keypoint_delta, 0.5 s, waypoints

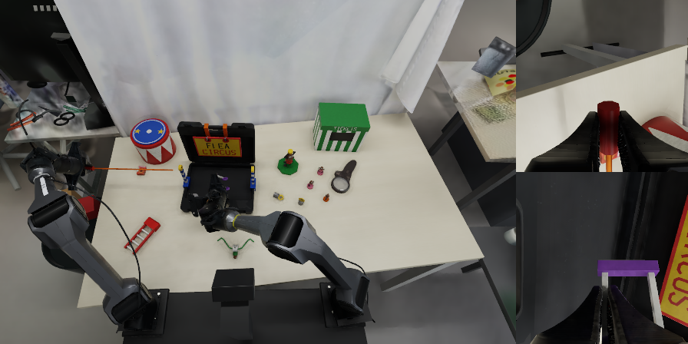R -136 857 484, -1 61 79, -12 -79 60, 4. L -624 824 549, 2 88 47, 2 -47 88, 15. Camera 950, 0 84 54, 100 0 0

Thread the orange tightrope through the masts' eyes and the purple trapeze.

R475484497508482515493492504 L504490499498502493498490519
